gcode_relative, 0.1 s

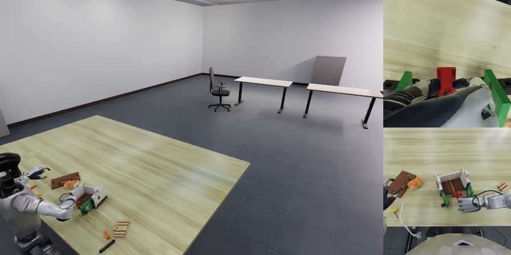R 191 -55 88, 25 8 -96, -27 96 1, 12, tips -6 82 131, -3 108 130, -12 81 87, -26 81 86, -39 85 77. L 239 247 216, 76 -24 -60, 64 16 75, 41, tips 0 71 135, 0 126 135, 12 82 88, 27 82 88, 40 85 79. Camera -206 -1270 1109, 76 50 -41, 55 -84 0

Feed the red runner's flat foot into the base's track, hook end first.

T1 G91 G1 X0.2 Y-0.4 Z-7.9 A0.0 B0.0 C-0.1 S0.0
T2 G91 G1 X0.0 Y0.0 Z0.0 A0.0 B0.0 C0.0 S44.6
